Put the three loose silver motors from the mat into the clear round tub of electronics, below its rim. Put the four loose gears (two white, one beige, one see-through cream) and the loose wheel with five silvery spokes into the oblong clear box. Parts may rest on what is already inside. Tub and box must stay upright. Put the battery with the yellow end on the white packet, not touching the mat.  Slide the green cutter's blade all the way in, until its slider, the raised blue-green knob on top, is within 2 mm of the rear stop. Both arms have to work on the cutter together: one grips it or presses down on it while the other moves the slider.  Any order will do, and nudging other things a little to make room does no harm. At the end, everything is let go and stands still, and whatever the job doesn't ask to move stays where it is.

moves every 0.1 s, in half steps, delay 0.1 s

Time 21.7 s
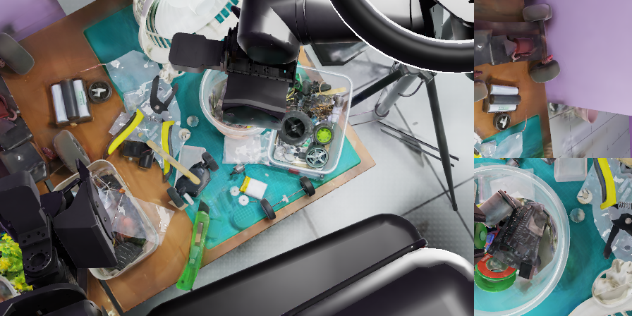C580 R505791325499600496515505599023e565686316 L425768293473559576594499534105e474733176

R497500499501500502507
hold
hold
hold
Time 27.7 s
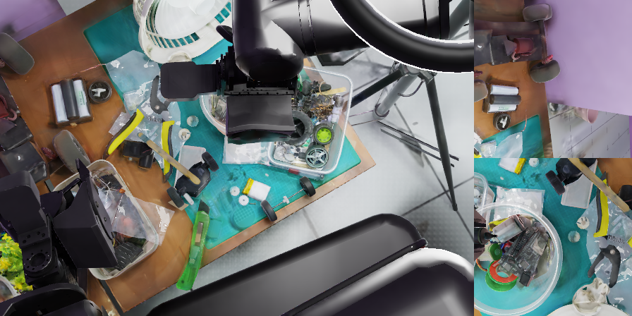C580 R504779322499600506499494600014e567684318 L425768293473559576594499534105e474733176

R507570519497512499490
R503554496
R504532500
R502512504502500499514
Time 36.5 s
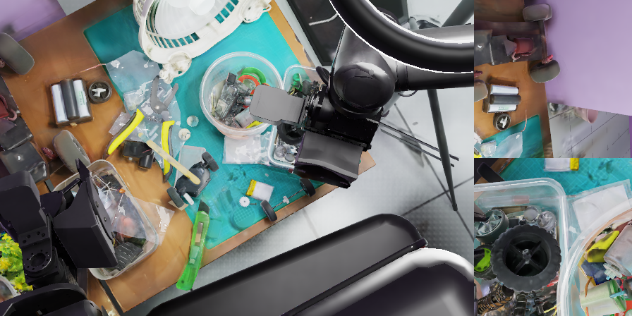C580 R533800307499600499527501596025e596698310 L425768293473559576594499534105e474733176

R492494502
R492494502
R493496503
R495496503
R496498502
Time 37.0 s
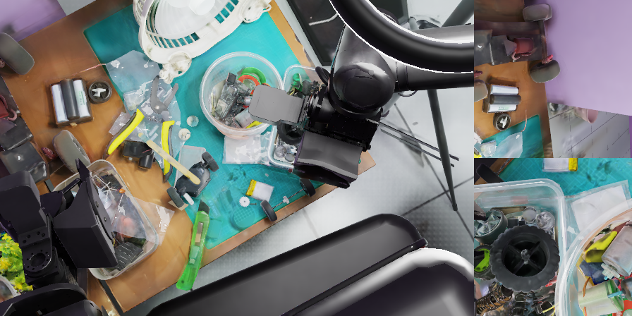C580 R533800307499600499527501596027e596698310 L425768293473559576594499534105e474733176

hold
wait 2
R498480501500490500500
R498460501499480498500
R489436496501468497500
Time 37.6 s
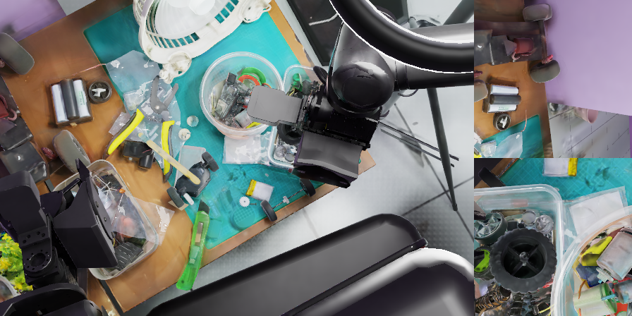C580 R532798307499600498523502597027e595697311 L425768293473559576594499534105e474733176

R483424493505458496500
R454458473503452496500
R428498457503452496500
R422524444502452495500
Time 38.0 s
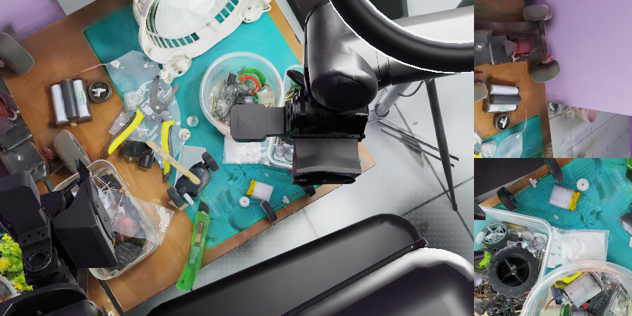C580 R524788302502600500490500600027e584692314 L425768293473559576594499534105e474733176

R426530447502452495500e381490497
R427530451504452494500e378482492
R430530456505452493500
R430532456504452494500
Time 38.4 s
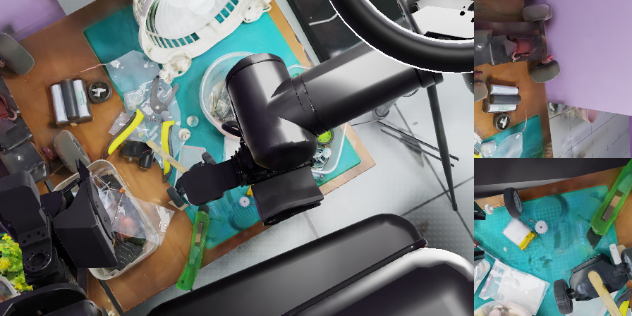C580 R508794291505600502458500591027e562692312 L425768293473559576594499534105e474733176

R432532455504452494500
R457536474505464496500
R480540492504474498500
R503528505503488496500
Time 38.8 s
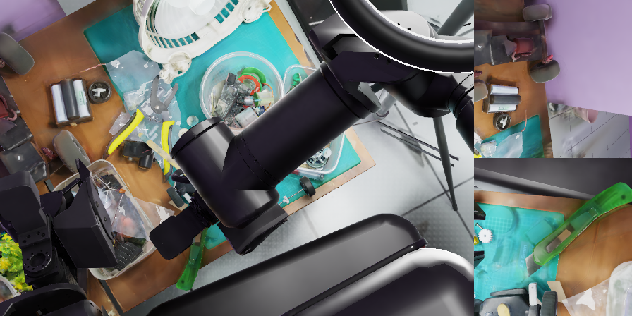C580 R498801284505600504436500577027e546690306 L425768293473559576594499534105e474733176

R507510505
R502502504e505508497
Re506508499
R504502498
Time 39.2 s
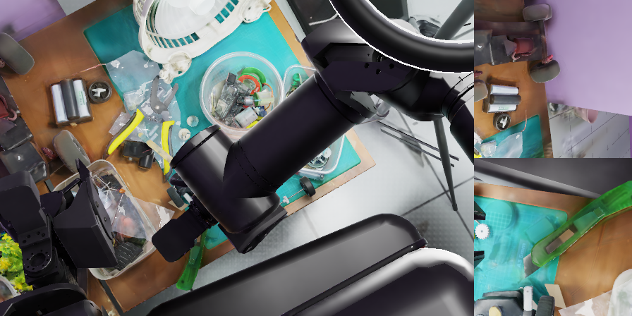C580 R497802285506600506434500576027e544691305 L425768293473559576594499534105e474733176

R506502499
R504502503
hold
hold
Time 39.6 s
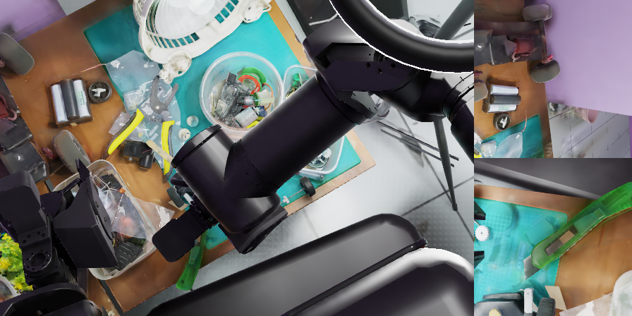C580 R498802285506600505435500576027e545691305 L425768293473559576594499534105e474733176

hold
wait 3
R502514499
R504526498
R504526498
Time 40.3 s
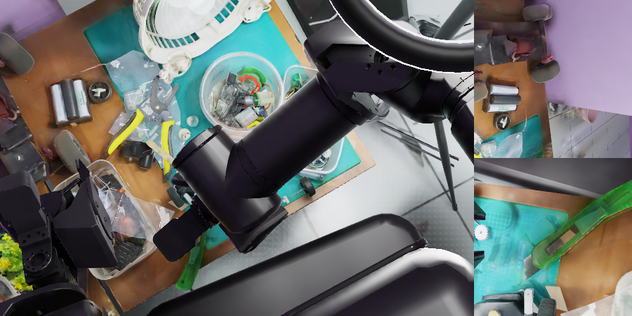C580 R498803285506600505435500576027e545692305 L425768293473559576594499534105e474733176

R503522496
R499520498e511526490
R502518499e514528489
R504514494
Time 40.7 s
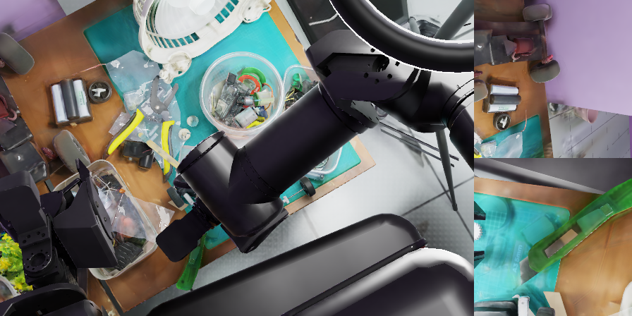C580 R499808285506600506434500575027e546696303 L425768293473559576594499534105e474733176

R503514496
R500514500
R500516500
R499512498e509518491
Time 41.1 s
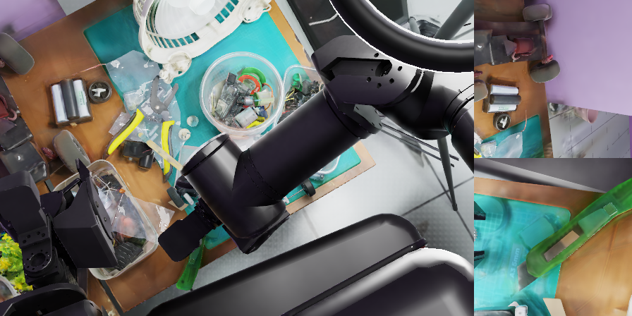C580 R499810285507600505435500576027e547698302 L425768293473559576594499534105e474733176

R499506498500500500473e508516494
R500502496500502500473
R502502495500500500483
R502502495500500500484
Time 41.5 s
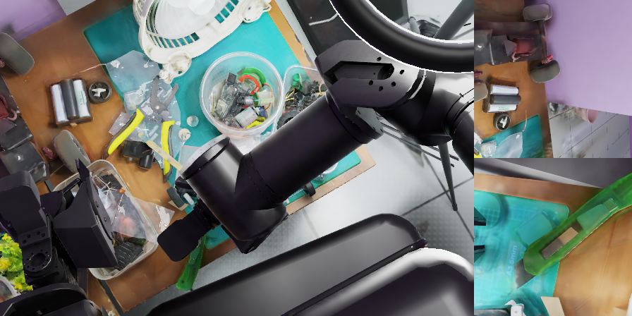C580 R499811286506600506435499576016e548700301 L425768293473559576594499534105e474733176

R502502495497500499484
R502502495497500499484
R503502496
hold
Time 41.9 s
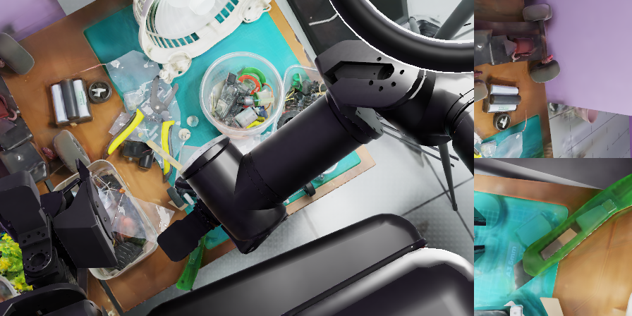C580 R499811285506600506435500576016e548700301 L425768293473559576594499534105e474733176

hold
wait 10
R498478496
R494454492
R503428512502512504490
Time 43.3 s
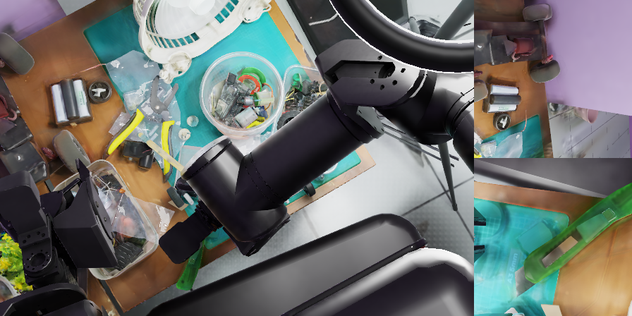C580 R500808284508600505435502576016e550699303 L425768293473559576594499534105e474733176

R518414529502524504490
R544424545500538504490
R553438550499546507490
R567448552498552505490
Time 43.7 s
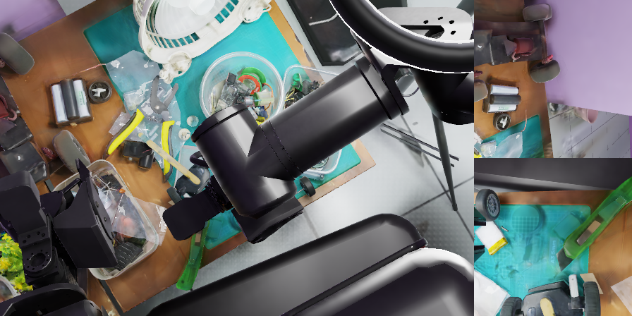C580 R506795290507600505451499587016e560697308 L425768293473559576594499534105e474733176

R567450547495552504490
R563448547496552506490e591488518
R565448557500552504490
R569460564500552504490
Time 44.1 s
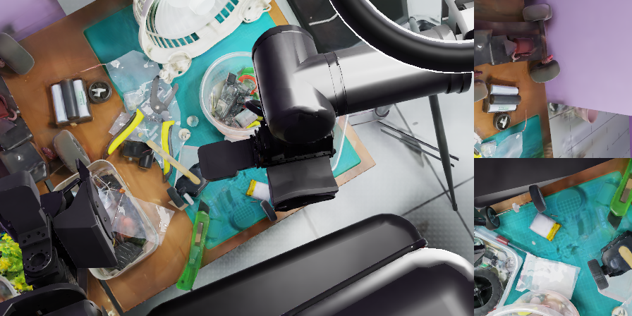C580 R522783300505600501488500599016e582699311 L425768293473559576594499534105e474733176

R572472561499552503490
R550526538499552503490e566484499
R523576520500552504490e538502491
R517590503500532500490
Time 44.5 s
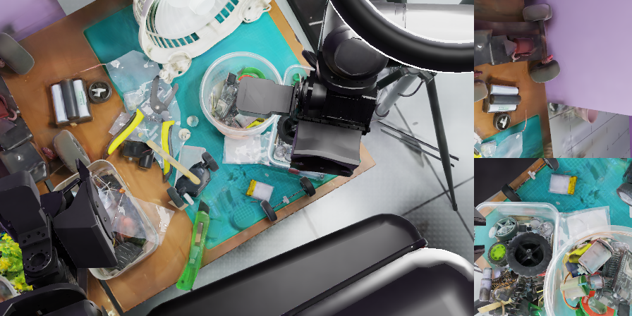C580 R530787308501600499525501597016e594698310 L425768293473559576594499534105e474733176

R514580498499516498490
R503552496499506498490
R498530496
R496512500500500500514
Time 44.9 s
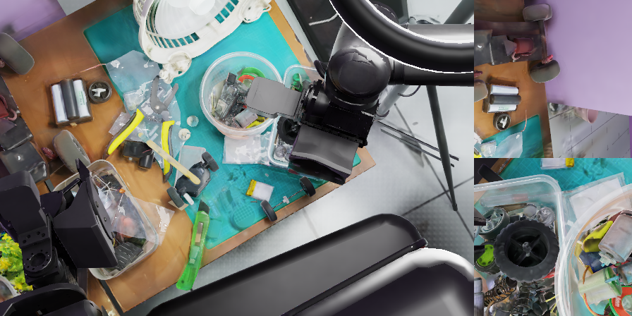C580 R533798308502600498532501595016e595701308 L425768293473559576594499534105e474733176

R496504502501500502510
R496500502501500502508
hold
hold
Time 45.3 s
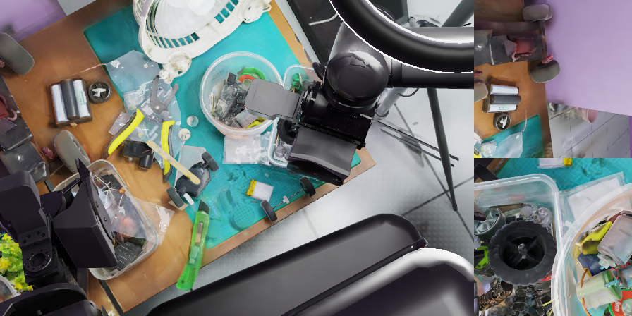C580 R532799308502600498532501595025e595702308 L425768293473559576594499534105e474733176

hold
hold
hold
hold
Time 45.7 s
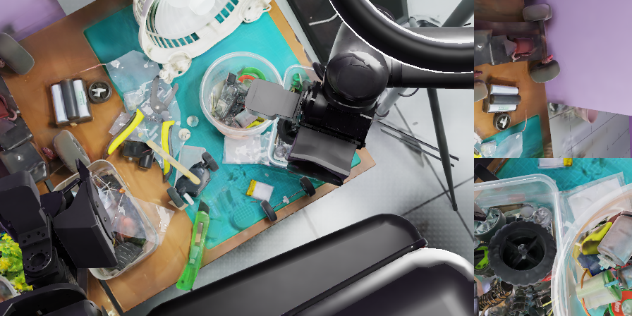C580 R532799308502600498532501595025e595701308 L425768293473559576594499534105e474733176

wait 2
R499474503
R499450503
R477428493500500500512
R456420483501502502512
R423452464502500504509
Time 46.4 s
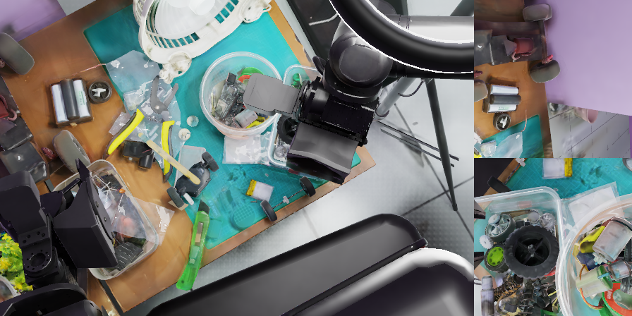C580 R529787306502600498533501594035e593700309 L425768293473559576594499534105e474733176

R401490452
R394512438
R399514438
R425546454500502500500
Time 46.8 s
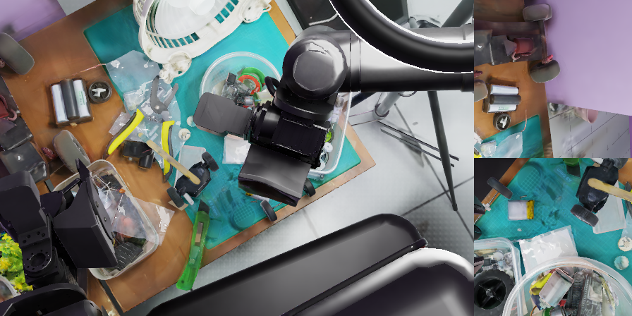C580 R512786297501600499533500594037e582703308 L425768293473559576594499534105e474733176

R449580469
R485584483
R500566487
R504534494
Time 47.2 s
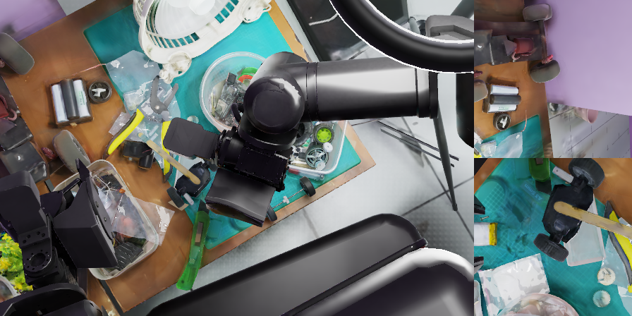C580 R503800293500600500533500594037e571708303 L425768293473559576594499534105e474733176

R502512495
R499502494
R500502496
hold
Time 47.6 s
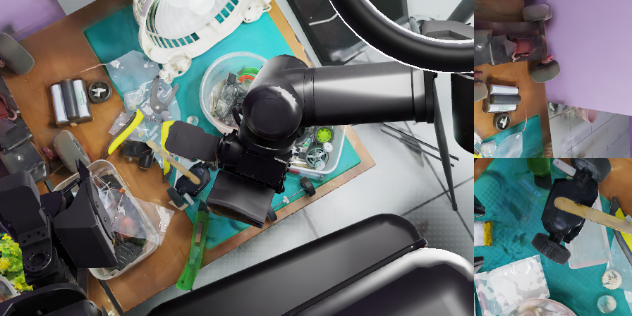C580 R503802292501600500534500594037e570709302 L425768293473559576594499534105e474733176

R500502496
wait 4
R500520500
R501540502
R504544500
R504540500
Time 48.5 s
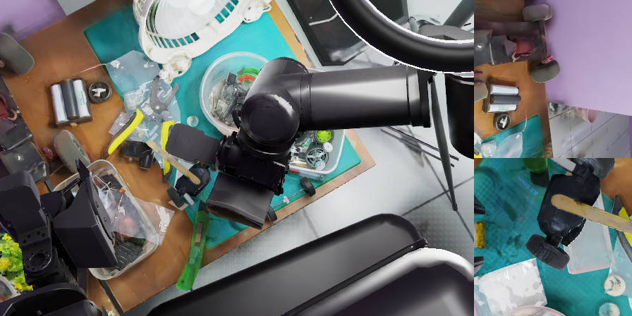C580 R503807292501600499534501594037e568710301 L425768293473559576594499534105e474733176

R502526499
R503514501
R500504500502500499463
R501502502502500499463
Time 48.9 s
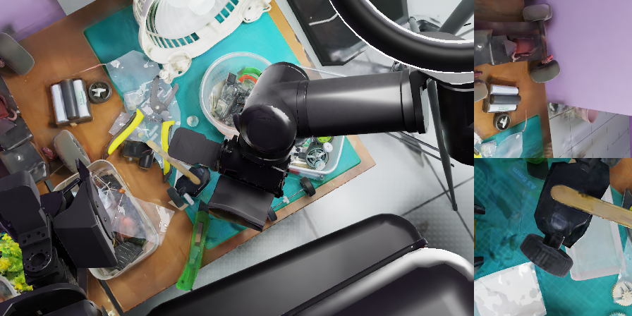C580 R503811292501600499534501594032e567711300 L425768293473559576594499534105e474733176

R503502505502500499473
R504502505502500499473
R504504505502500499474
R504504505
R504502505
R505502506
R504504505
R504504505
R504502505
R504502505
R504504505
R504504505
R504502505
R505504506
R504504505
R504502505
R502498513508496498490
R496494520514490498490
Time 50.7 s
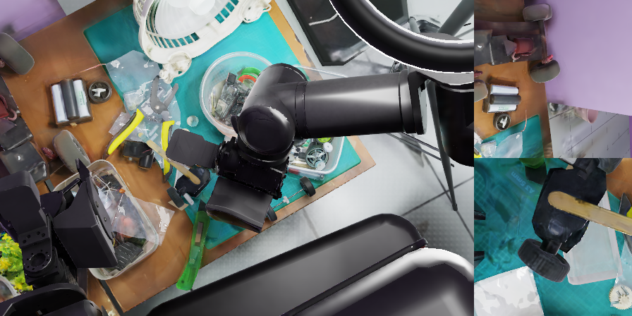C580 R503811292501600500533500594027e566711299 L425768293473559576594499534105e474733176

R493488521522484496490
R488480521526480494490
R484476517530476494490
R482474522533474495490
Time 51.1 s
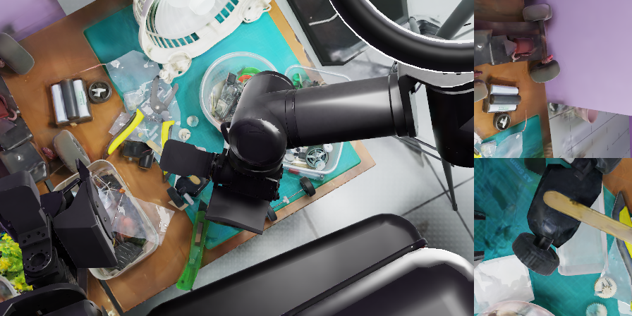C580 R501808297504598519520480596027e563710299 L425768293473559576594499534105e474733176

R485482529533474495490
R485490543533476495490
R490494538527482496490
R494496529521486497490
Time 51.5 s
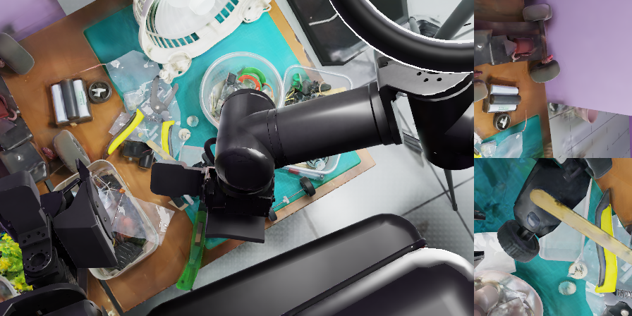C580 R499806302502592538506462592027e559710298 L425768293473559576594499534105e474733176

R499498516510492497490
R499498507
R498498505
R500498504
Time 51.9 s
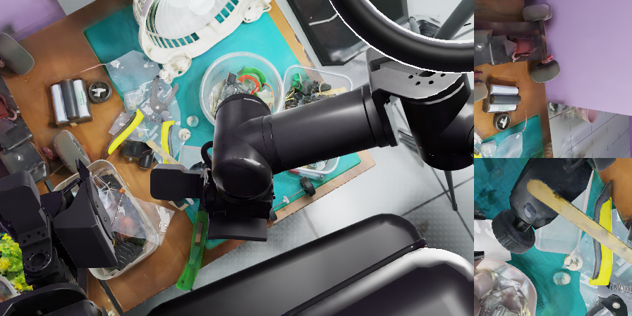C580 R499806305502590544501456590027e557709298 L425768293473559576594499534105e474733176

R500498504
R500498504
hold
hold
hold
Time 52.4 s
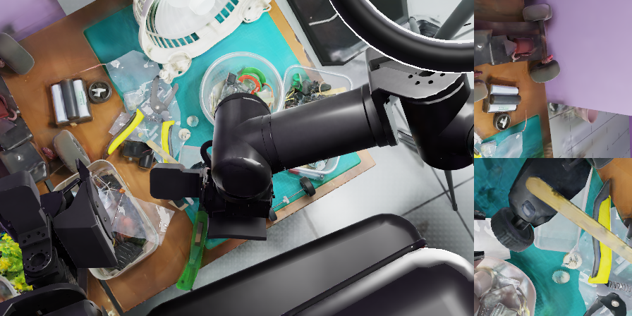C580 R498806305502590544501456590027e557709298 L425768293473559576594499534105e474733176

R501504502
R502508504
R500512504
R500512504
R498506501501500502514
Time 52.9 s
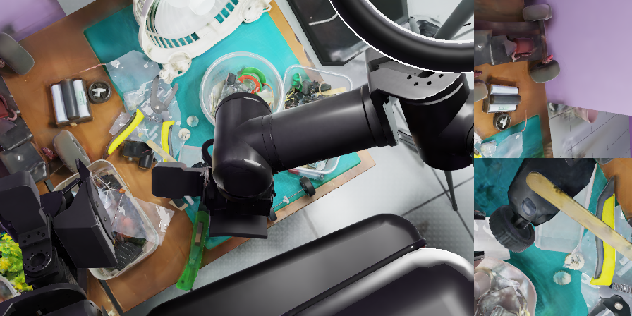C580 R499807306502590544501456590027e557709298 L425768293473559576594499534105e474733176

R498502501501500502509
R499502498500500500507
hold
hold
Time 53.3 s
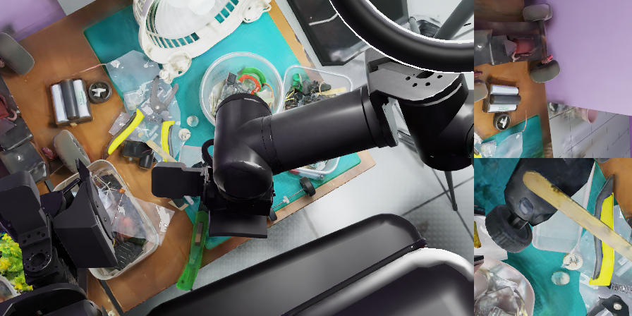C580 R499808306501590544501455590035e557709297 L425768293473559576594499534105e474733176

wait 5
R500492496497510504500
R500482491495522504500
R500470487493536508500
R498464483490544511500 Le477494489
